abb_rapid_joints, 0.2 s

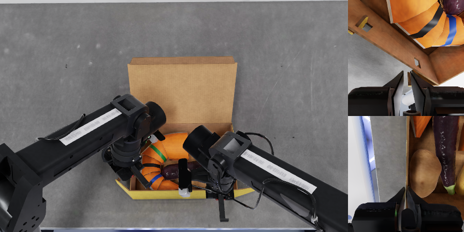R joints 46 93 66 -64 -1 -46, 187 -105 70, -3 0 -100, 100 3 -3, 2. L joints -39 109 83 -80 -2 8, 222 127 66, -21 20 -96, -74 -67 2, 12. Camera -15 -15 848, 46 2 -89, 2 -100 -1
T_ROB_R: MoveAbsJ [46.3,93.1,65.9,-64.3,-1.3,-46.0], vmax, fine, tool0;
T_ROB_R: g_MoveTo 2.3;
T_ROB_L: MoveAbsJ [-38.9,108.6,82.7,-80.0,-2.4,8.3], vmax, fine, tool0;
T_ROB_L: g_MoveTo 11.8;

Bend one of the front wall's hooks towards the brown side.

T_ROB_R: g_MoveTo 0.0;
T_ROB_L: MoveAbsJ [-38.6,105.7,86.7,-85.9,-2.0,5.1], vmax, fine, tool0;
T_ROB_L: g_MoveTo 51.5;
